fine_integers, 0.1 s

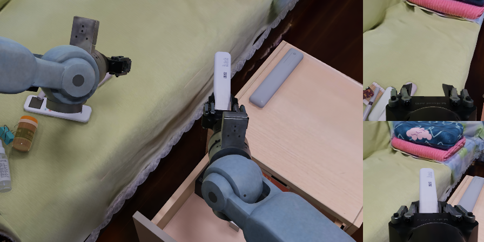R 616 -39 121, 85 24 -47, 25 -97 -5, 37. L 624 217 147, 67 10 -73, 9 -99 -5, 62. Camera 68 -113 958, 48 15 -87, 29 -96 0
61608,-3876,12063,-25385,-2863,-15200,3693,62413,21681,14667,-28483,-1067,-11110,6211

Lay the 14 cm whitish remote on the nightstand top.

62225,-6008,12365,-25705,-2201,-15198,0,62370,22594,13978,-28592,-220,-10923,6246
